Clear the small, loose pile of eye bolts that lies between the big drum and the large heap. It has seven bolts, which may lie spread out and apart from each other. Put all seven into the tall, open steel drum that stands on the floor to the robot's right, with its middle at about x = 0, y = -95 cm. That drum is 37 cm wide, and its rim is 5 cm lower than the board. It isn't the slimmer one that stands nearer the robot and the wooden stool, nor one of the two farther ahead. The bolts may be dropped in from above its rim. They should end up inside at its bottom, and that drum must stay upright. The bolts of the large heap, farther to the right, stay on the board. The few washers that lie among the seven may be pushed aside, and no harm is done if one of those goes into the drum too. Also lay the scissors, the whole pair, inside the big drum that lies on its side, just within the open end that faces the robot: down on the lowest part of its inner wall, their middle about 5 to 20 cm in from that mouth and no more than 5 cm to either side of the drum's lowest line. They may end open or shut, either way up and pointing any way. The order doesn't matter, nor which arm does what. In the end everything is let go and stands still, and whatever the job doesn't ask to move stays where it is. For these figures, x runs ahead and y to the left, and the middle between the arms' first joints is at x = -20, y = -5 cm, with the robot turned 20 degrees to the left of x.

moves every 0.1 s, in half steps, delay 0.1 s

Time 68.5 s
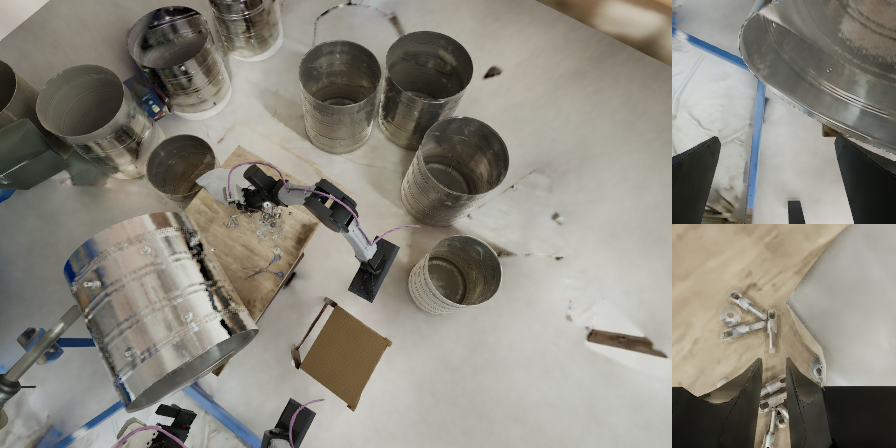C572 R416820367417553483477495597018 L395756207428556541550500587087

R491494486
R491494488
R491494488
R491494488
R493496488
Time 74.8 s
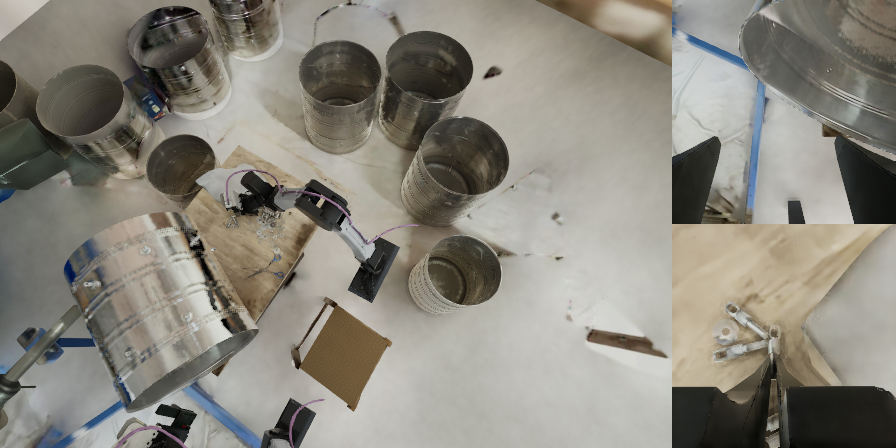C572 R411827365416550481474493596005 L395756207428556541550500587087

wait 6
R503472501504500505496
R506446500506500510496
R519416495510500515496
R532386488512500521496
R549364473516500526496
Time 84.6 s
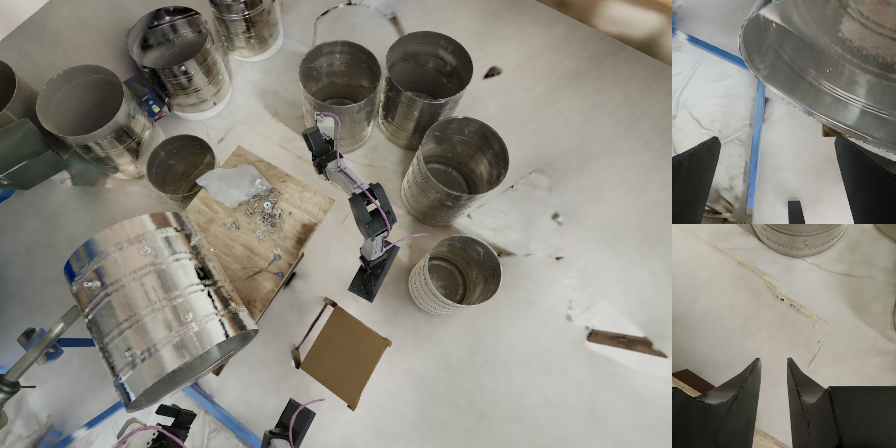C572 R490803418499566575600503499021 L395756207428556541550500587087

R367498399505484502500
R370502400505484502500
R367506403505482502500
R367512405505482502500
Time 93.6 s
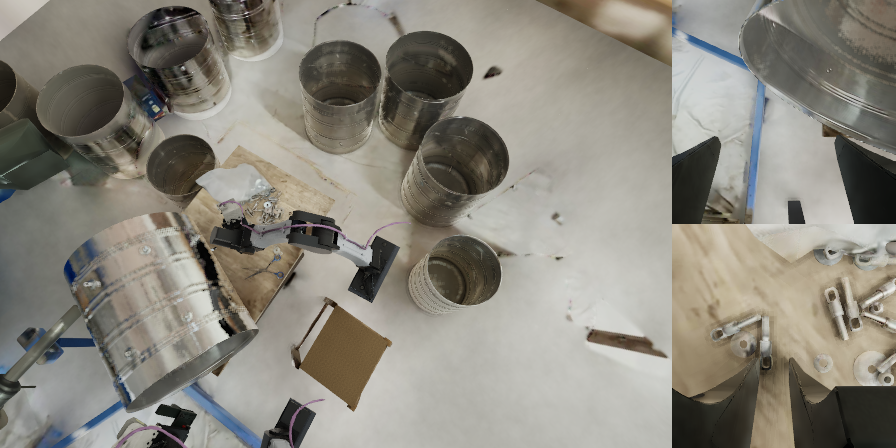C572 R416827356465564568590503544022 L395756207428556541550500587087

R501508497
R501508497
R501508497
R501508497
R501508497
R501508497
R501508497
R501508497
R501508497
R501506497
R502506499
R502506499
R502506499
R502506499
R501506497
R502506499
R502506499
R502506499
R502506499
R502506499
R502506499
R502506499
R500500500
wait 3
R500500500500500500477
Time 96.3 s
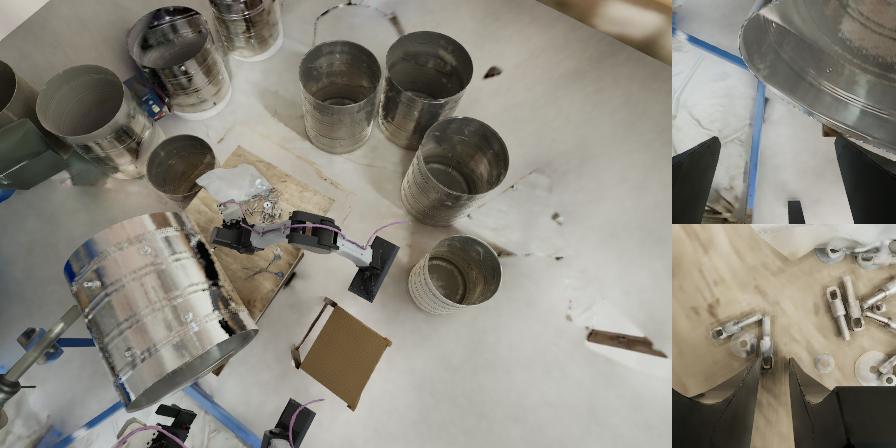C572 R416828356465564568590503544022 L395756207428556541550500587087

R501500502500500500477
R500500500500500500492
R500500500500500500492
R500500500500500500492
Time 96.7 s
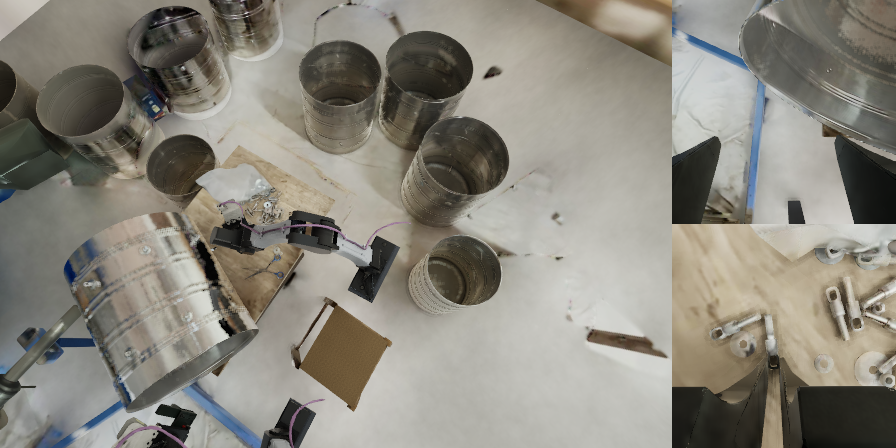C572 R416828356465564568590502544009 L395756207428556541550500587087

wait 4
R496472501500500506492
R492446501502500512492
R488410502503500520492
R484376502504500528492
R511352489505494530492
R539340479507490529492
R582372462507482519492
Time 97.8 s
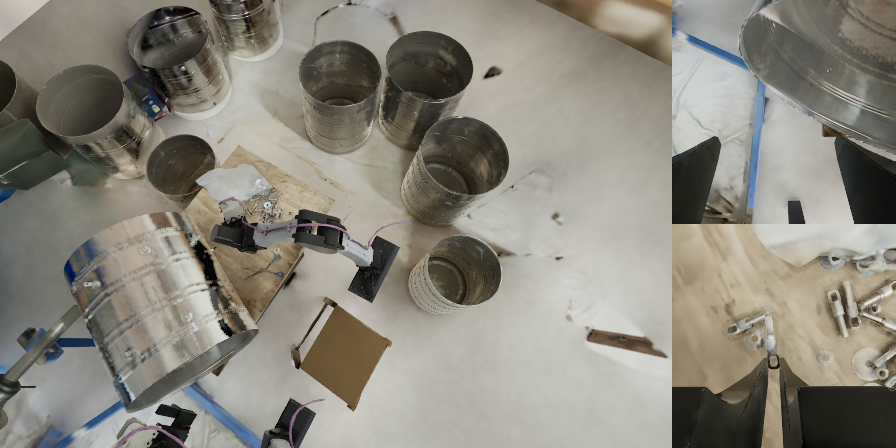C572 R417820354459563566588509547009 L395756207428556541550500587087

R609408448505474509492
R634446481506478498492
R642460519504484494492
R626464578506502498492
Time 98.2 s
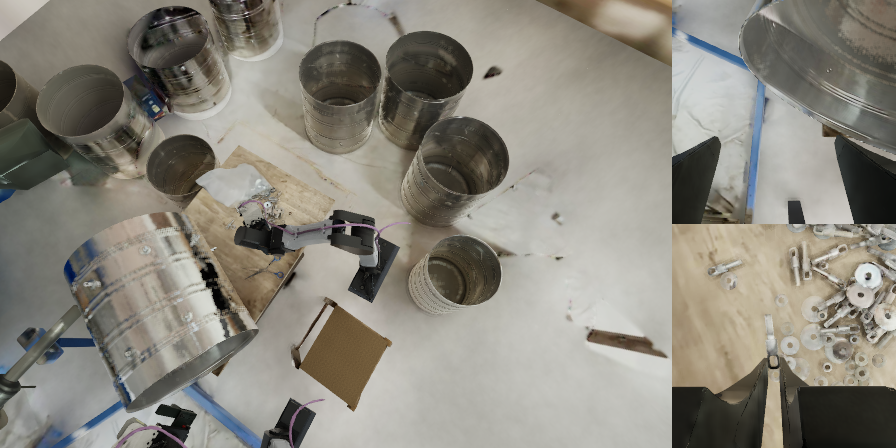C572 R436812347452564560582509557009 L395756207428556541550500587087

R611464627506518500492
R606470644507528502492
R608476638507528502492
R619474626507530502492
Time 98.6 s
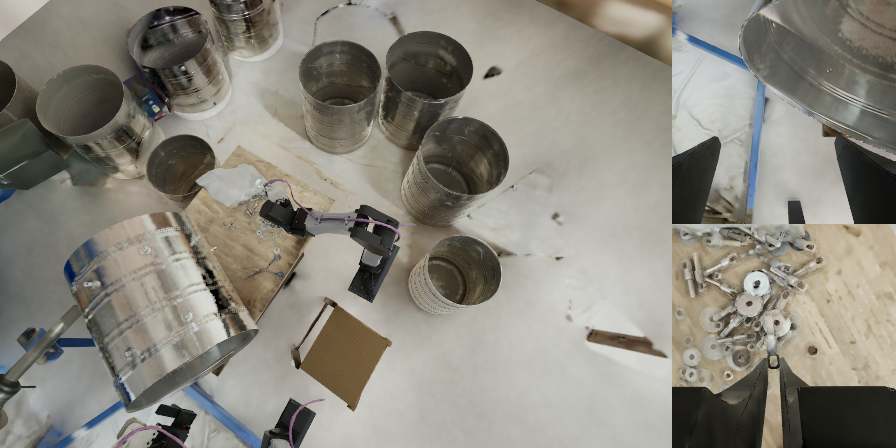C572 R456812367462567564588505547009 L395756207428556541550500587087

R627470619507530502492
R634470609507530502492
R638472604507530502492
R641474600506530500492
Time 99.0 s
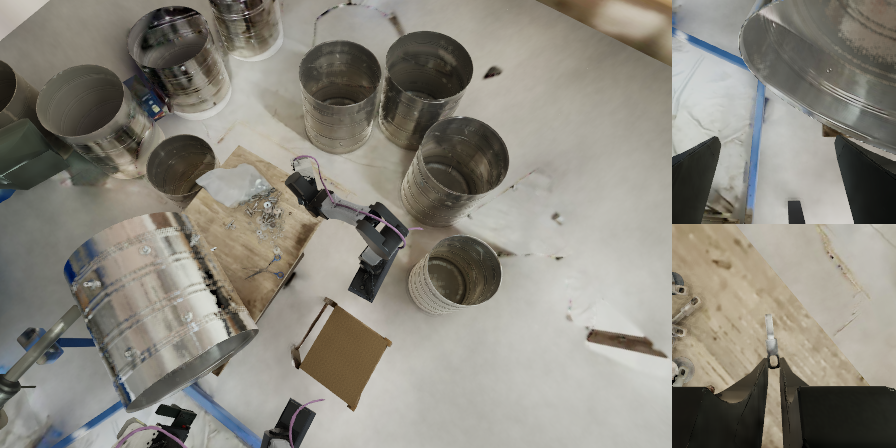C572 R479814387477570568596504528009 L395756207428556541550500587087

R641476600508530499492
R637478602508528499492
R638486604506526498492
R635490607503524497492
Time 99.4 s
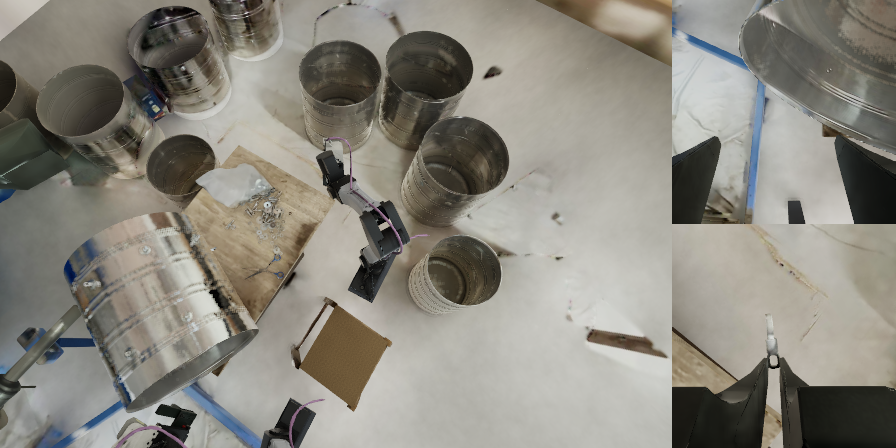C572 R504816403493571570600503507009 L395756207428556541550500587087

R632478617507524497492
R634468616512522498492
R643468610512522498492
R652470596509520496492
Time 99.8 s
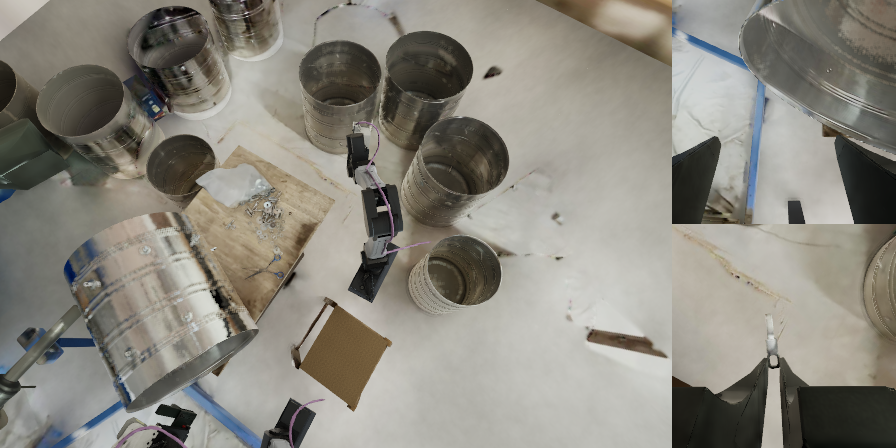C572 R528820418505574567599502490009 L395756207428556541550500587087

R658470589509520496492
R663470575509520495492
R667472562507520495492
R672474546506520493492
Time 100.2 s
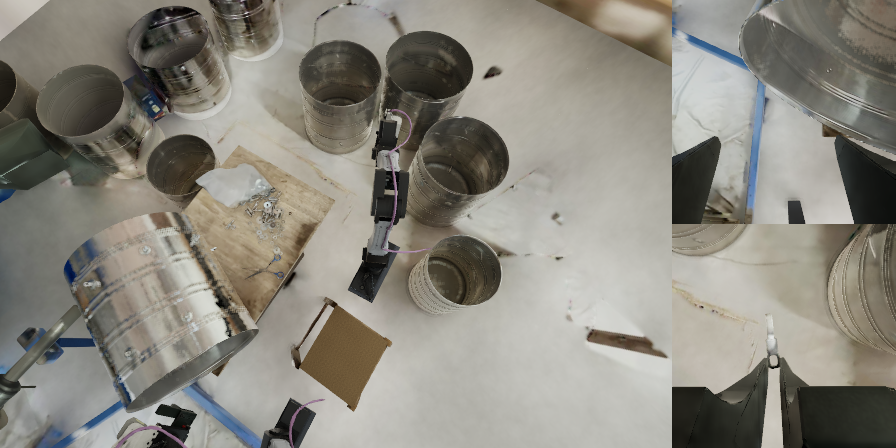C572 R555822430515575564597502475009 L395756207428556541550500587087

R677472537506520493492
R678472524506518493492
R678470518506518493492
R666470507506516493492
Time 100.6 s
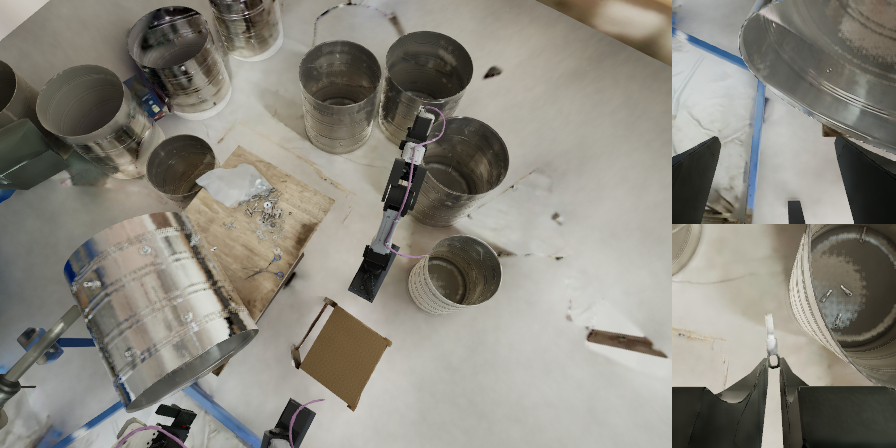C572 R584825433523577559592502462009 L395756207428556541550500587087

R653468502505514492492
R628466498505512492492
R611466498507510491492
R590464500507508491492
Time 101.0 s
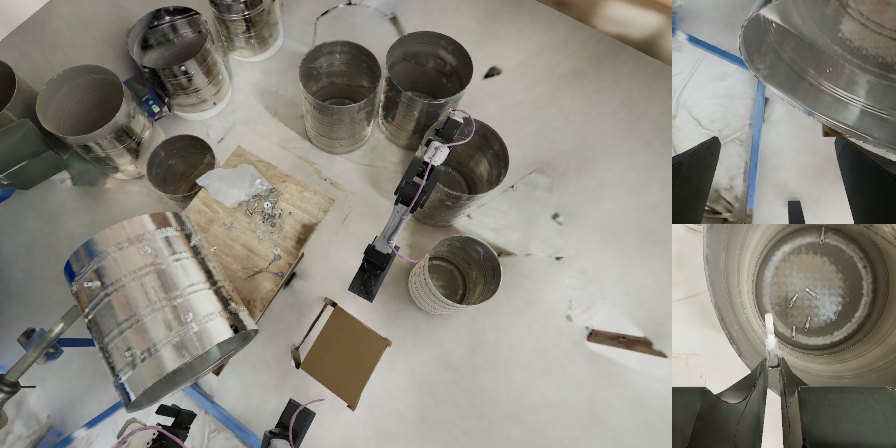C572 R607827431528578555588501453009 L395756207428556541550500587087

R575464499506506493492
R560462501506504493492
R553460503507504491492
R545460504507504491514
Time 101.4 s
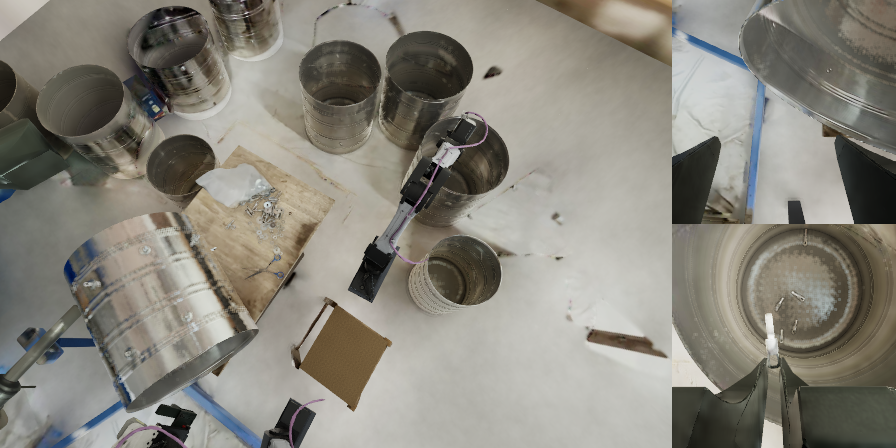C572 R616828429529579554587502450009 L395756207428556541550500587087

R540462504505504492510
R534462504505502492507
R528462506507502491500
R524462508507502491500
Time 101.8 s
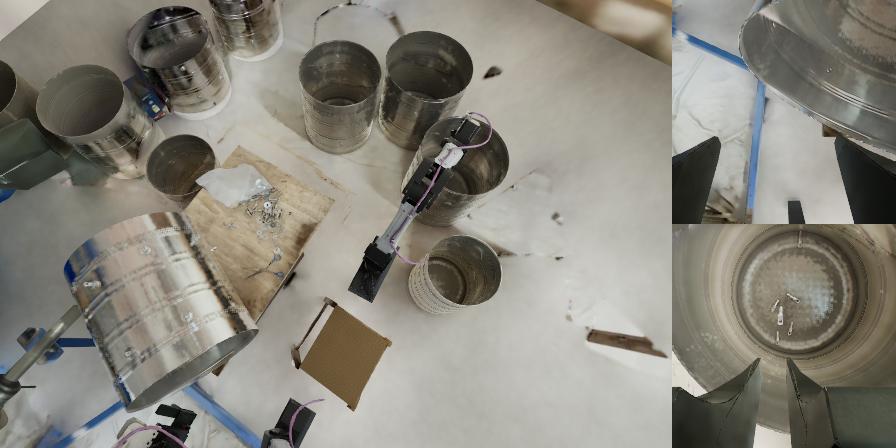C572 R619828429530579554586502450018 L395756207428556541550500587087

R523462509505502492500
R523462509505502492500
R523462509507502491500
R523462509507502491500
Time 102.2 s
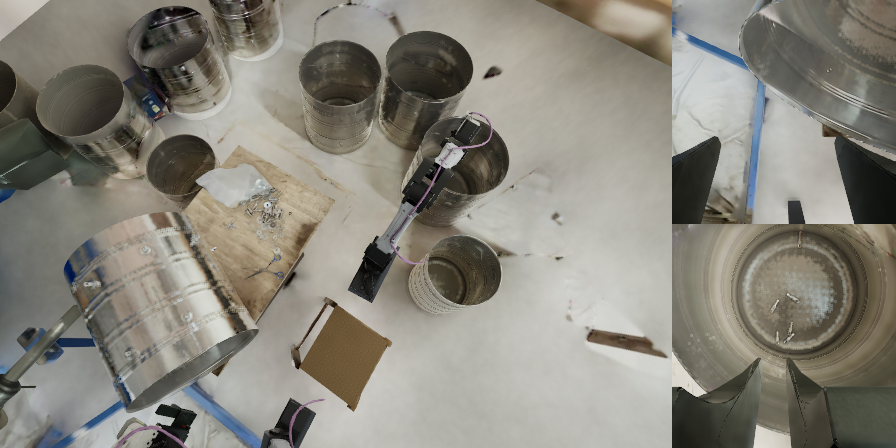C572 R619828429530579554586502450018 L395756207428556541550500587087

R522464507505502492500
R522464507505502492500
R524462506507502491500
R524462506507504491500
R522464507505504492500
R522464507505504492500
R524462506505504492500
R524462506507504491500
R524462506507504491500
R522464507505504492500
R524464506505504492500
R524462506505504492500
R524462506507504491500
R524462506507504491500
R524462506505504492500
R522464507505504492500
R524462506507504491500
R524462506507504491500
R504460516507500491500
R483458524507498491500
R451452534507492491500
R421448541507488491500
R389438547509484490507
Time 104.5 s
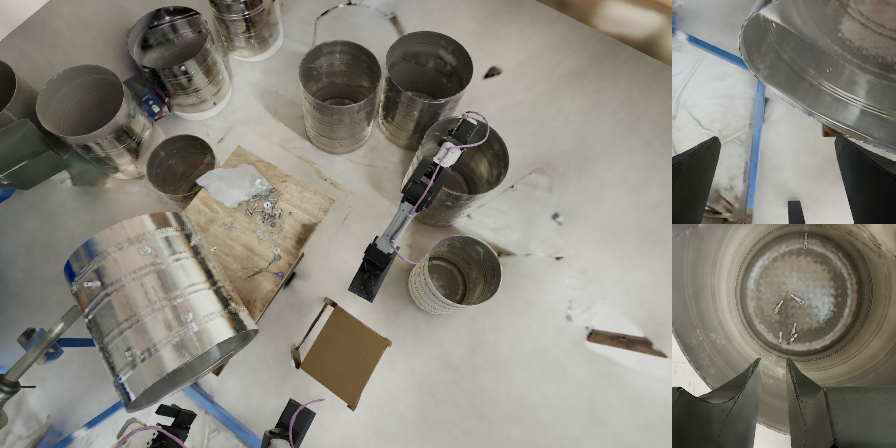C572 R614829431527579555588502453018 L395756207428556541550500587087

R376414550514484486507
R364396548520484486508
R354392543520484486500
R346400529519484488507
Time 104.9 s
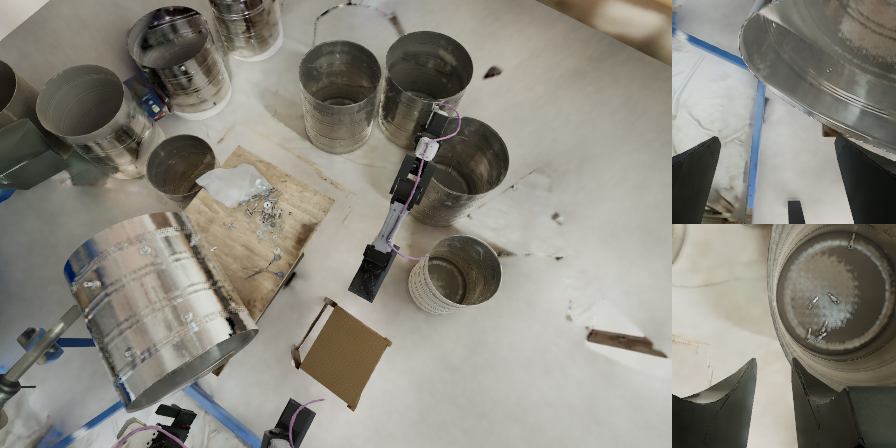C572 R589827438519579559595501468027 L395756207428556541550500587087

R343408519519484488505
R344412506518484491507
R345410497519484493505
R348408488521484494507
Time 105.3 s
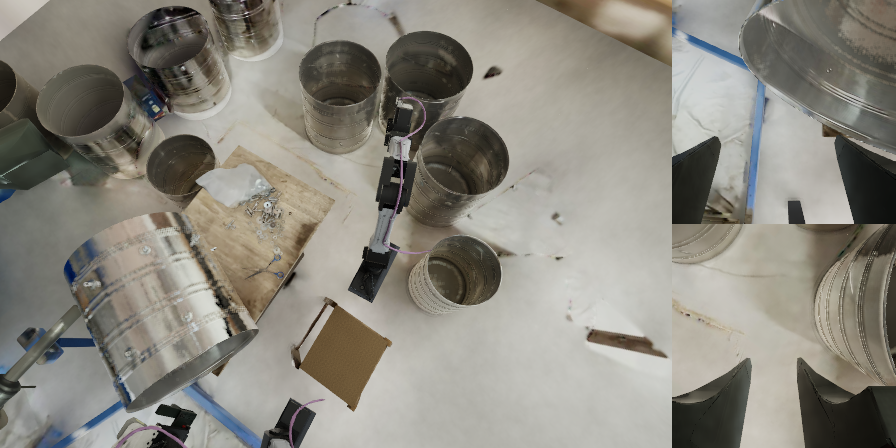C572 R559822440510577563599500484036 L395756207428556541550500587087

R347408481523484493500
R347412470522482496506
R347418464520482497500
R351422456521482498506
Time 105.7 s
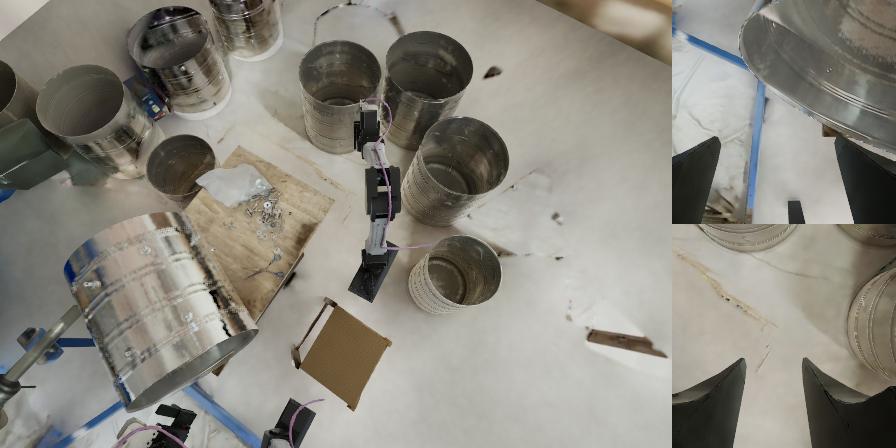C572 R529816435499574567600499502044 L395756207428556541550500587087

R351426452522482500500
R355430444522482502505
R356432442522480502500
R358436436520480503500
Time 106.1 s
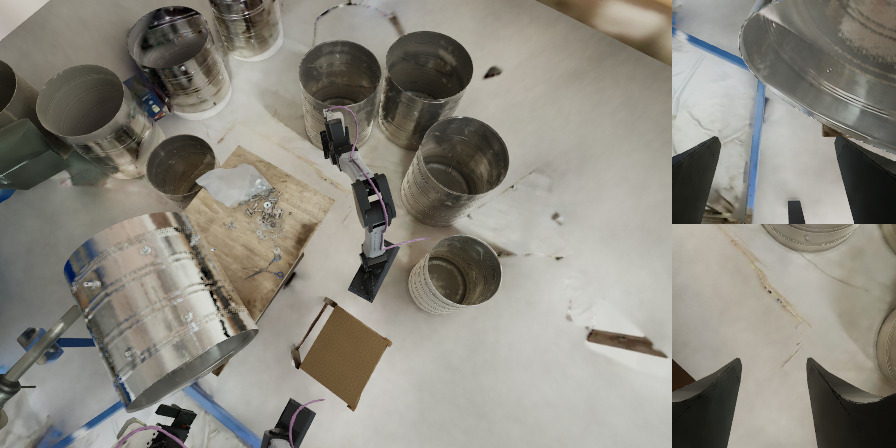C572 R501812425486572568598498521050 L395756207428556541550500587087

R357440435519480506500
R360444429520480507500
R363448426519480510500
R365454421519480510505
